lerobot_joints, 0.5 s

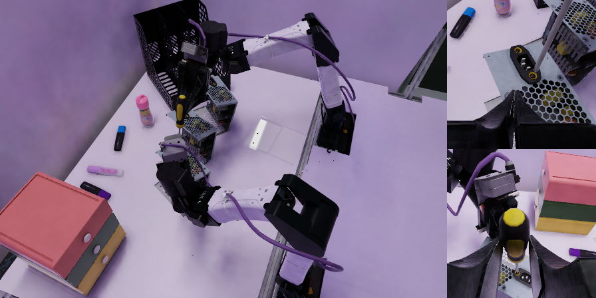R joints 26 111 93 24 -64 0, 398 59 317, 0 100 4, 100 0 9, 26. L joints -8 91 48 27 44 11, 409 138 169, 60 -78 -20, -79 -61 0, 0. Camera 84 595 942, 21 -57 -80, -94 -35 0
{"right_j1.pos": 25.8, "right_j2.pos": 111.1, "right_j3.pos": 92.8, "right_j4.pos": 24.1, "right_j5.pos": -63.9, "right_j6.pos": 0.0, "right_grip.pos": 31, "left_j1.pos": -7.7, "left_j2.pos": 90.6, "left_j3.pos": 47.9, "left_j4.pos": 27.2, "left_j5.pos": 44.2, "left_j6.pos": 10.9, "left_grip.pos": 0}

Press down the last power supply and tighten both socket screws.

{"right_j1.pos": 26.2, "right_j2.pos": 112.2, "right_j3.pos": 90.9, "right_j4.pos": 23.8, "right_j5.pos": -62.2, "right_j6.pos": 0.2, "right_grip.pos": 0, "left_j1.pos": -7.7, "left_j2.pos": 90.6, "left_j3.pos": 47.9, "left_j4.pos": 27.2, "left_j5.pos": 44.2, "left_j6.pos": 10.9, "left_grip.pos": 0}
